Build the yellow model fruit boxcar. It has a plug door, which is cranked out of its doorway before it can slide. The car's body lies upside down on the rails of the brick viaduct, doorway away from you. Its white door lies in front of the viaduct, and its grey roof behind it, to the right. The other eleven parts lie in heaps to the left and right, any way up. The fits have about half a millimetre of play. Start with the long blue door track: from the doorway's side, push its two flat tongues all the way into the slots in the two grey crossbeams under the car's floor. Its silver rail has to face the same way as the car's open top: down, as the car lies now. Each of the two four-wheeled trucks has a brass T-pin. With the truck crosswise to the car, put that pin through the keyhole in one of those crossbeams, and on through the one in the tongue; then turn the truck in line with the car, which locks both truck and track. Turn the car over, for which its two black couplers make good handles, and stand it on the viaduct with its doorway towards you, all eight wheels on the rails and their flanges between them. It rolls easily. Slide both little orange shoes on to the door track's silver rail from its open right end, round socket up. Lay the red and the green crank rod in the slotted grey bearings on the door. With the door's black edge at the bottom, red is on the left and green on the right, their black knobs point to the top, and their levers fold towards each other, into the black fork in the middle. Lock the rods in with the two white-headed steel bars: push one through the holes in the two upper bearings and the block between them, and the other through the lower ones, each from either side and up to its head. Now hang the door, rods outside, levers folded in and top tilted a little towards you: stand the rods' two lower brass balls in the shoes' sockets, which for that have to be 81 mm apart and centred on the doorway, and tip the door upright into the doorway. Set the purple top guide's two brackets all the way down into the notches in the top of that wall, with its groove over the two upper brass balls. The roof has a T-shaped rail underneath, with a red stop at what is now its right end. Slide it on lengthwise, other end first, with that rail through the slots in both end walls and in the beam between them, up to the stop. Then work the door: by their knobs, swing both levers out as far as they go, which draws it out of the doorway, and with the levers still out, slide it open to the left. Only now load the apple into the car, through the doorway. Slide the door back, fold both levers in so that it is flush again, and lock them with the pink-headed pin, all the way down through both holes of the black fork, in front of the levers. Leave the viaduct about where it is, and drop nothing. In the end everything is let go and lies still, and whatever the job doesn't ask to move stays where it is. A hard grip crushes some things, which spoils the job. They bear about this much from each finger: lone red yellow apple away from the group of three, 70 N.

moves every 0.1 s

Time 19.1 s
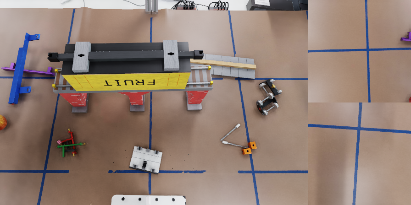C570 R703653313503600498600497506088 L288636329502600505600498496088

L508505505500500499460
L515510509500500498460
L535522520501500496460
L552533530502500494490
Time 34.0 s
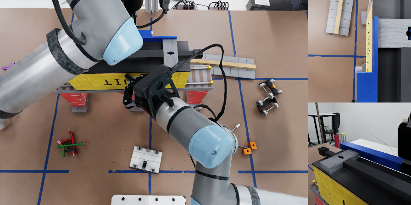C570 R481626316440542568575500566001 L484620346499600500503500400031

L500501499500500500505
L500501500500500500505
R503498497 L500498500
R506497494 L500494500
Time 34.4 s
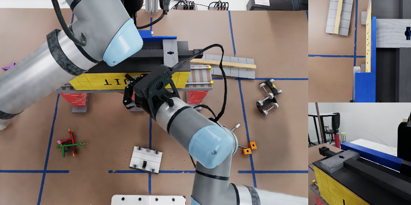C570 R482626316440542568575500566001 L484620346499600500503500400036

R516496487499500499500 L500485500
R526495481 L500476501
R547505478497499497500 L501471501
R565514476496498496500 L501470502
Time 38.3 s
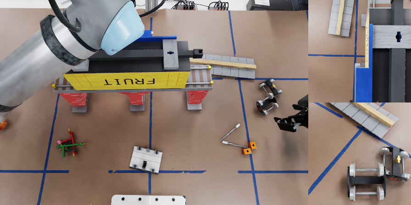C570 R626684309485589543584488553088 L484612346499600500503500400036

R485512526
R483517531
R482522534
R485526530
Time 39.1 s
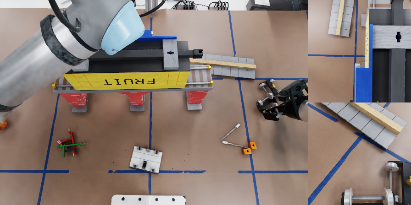C570 R620694321485589543584488553088 L484611346499600500503500400036

R497514507
R497509504
R498505502
R499503501
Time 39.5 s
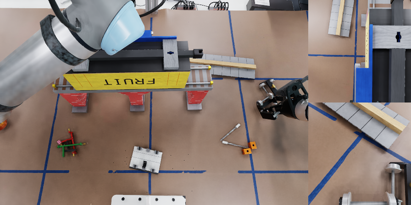C570 R619697322485589543584488553088 L484611346499600500503500400036

R499502500
hold
hold
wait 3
R500499500500500499460
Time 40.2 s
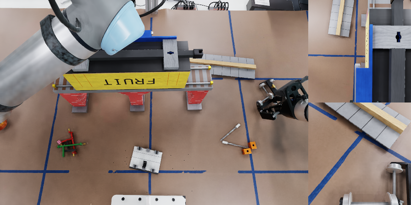C570 R619697322485589543584488553088 L484611346499600500503500400036

R500499500500500499460
R500499500500500499460
hold
R500500500500500500460
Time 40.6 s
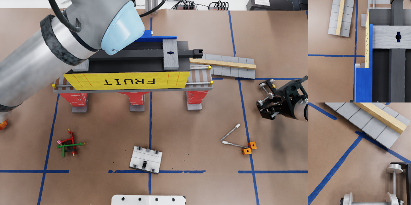C570 R619697322486589543584488553077 L484611346499600500503500400036

R500500500500500500460
R500500500500500500460
R501500500500500500460
R500496500 L495499504503502496500
R501492500 L489498508506504491500
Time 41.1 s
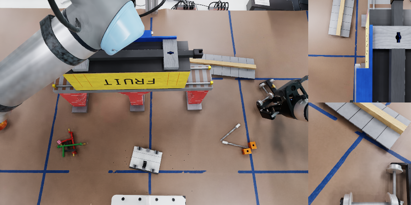C570 R619697322486589543584488553077 L484611346500600501502501400036

R500481500 L472489509514510481500
R500471501 L456480510522514473500
R488460508503501500490 L439466501530520468500
R478451515505502500490 L427454491536523465500
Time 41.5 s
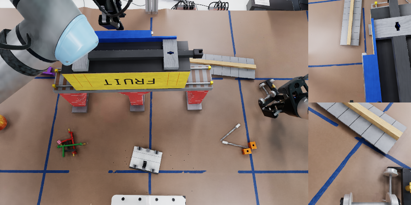C570 R618691323486589544584487553077 L475608349520597516494518402036

R460440525508504501490 L418450483540524467500
R446431534511506501490 L414448477542524469500
R435423537513507502490 L413464478539523473500
R429416537514507503490 L414480481536521476500
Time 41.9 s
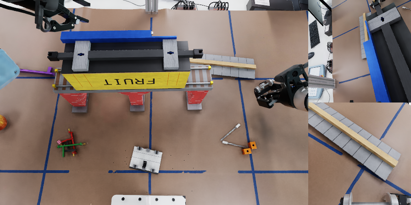C570 R606675330487585551586484548077 L455597346550578538484552416036

R428411533514507504490 L415508482528520479500
R427407528513506505490 L416531482521519482500
R428404521512505507490 L419550478512518486500
R428402516511505508490 L421562474506518489500
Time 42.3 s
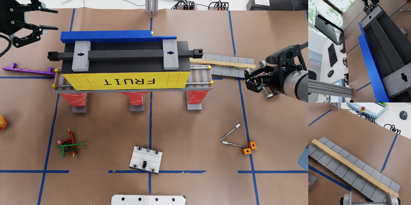C570 R589654337487578561589482542077 L436602343568560542481570431036

R428401509510503511490 L433557474502515492500
R428401503509502512490 L445549476500512495500
R427402496507500515490 L462534483499508497500
R425404490505498517490 L476522489499505498500
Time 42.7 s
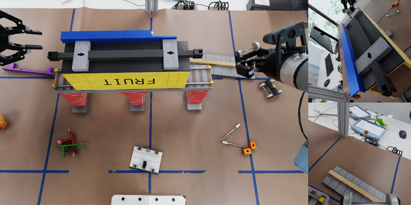C570 R571630338481572567591488539077 L422613337575556535478572434036

R422408483502496519490 L487512494499503499500
R419411478499493520490 L493507497
R415418472496491521490 L496504498
R411424468493488522490 L497503499
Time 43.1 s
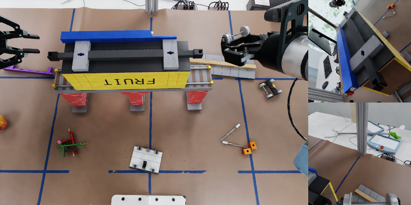C570 R551609334466567566590503544077 L420615336576555533477572434036

R404435467489486521490 L498502499
R399444466486485520490
R393459471483485516490
R389472476480486513490
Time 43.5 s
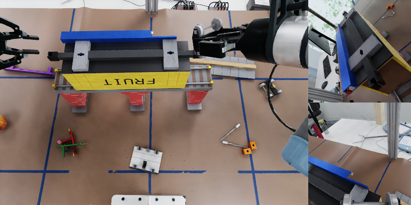C570 R527596326448566553582523553077 L420616336576556533477571434036

R386488487477489508490
R384500496475492503490
R384512508473498498490
R385521516472502493490
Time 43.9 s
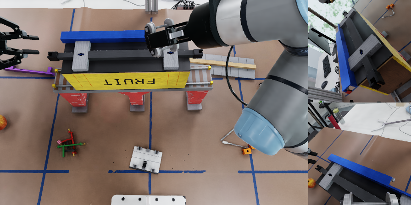C570 R500596325442573535577536552077 L420616336576556533477571434036

R387529522471508487490
R388534527471513481490
R392535524470519474490
R396534520470523467490
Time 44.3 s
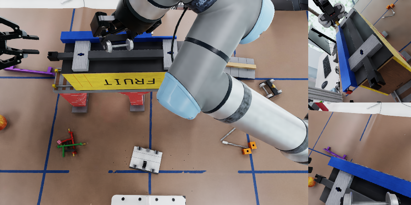C570 R473604332456588520587535535077 L420616336576556533477571434036

R411525507472526463490
R425516494474527460490
R447512487480522466490
R466512484485517473490
